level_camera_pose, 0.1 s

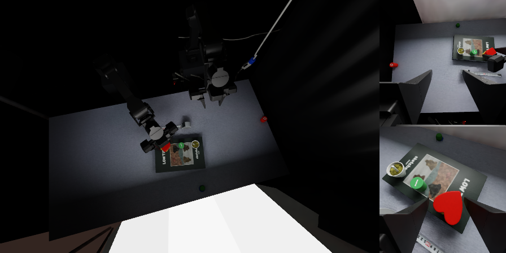R -118 844 147, 35 82 -45, -79 1 -61, 68. L 97 679 296, 10 86 -50, -98 1 -18, 61. Camera 914, 0 96 28, 100 0 0
R470711287535582455421501439068 L524670324510586450402501482061

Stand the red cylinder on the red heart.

R470711287535582455421501439063 L524670324510586450402501482062
